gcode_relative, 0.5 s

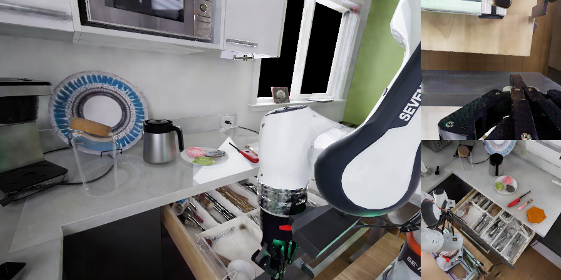R 161 269 -13, -13 0 -99, -9 100 1, 0. Camera -33 553 378, 82 -48 -30, -49 -87 4

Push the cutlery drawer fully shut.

G91 G1 X-1.2 Y0.2 Z-30.3 A-0.1 B-0.1 C-0.1 S0.4
